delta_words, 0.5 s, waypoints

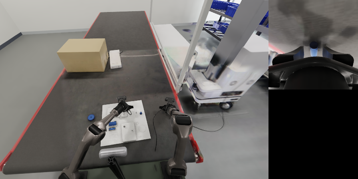R 300 907 629, 22 80 56, -97 9 24, 40. L -112 875 604, -9 88 47, -99 -3 -14, 20. Camera 925, -1 72 69, 100 2 0

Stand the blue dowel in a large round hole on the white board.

R left 1 up 1 tipaway 0 close 40 L left 1 down 10 near 3 tipaway 0 close 20
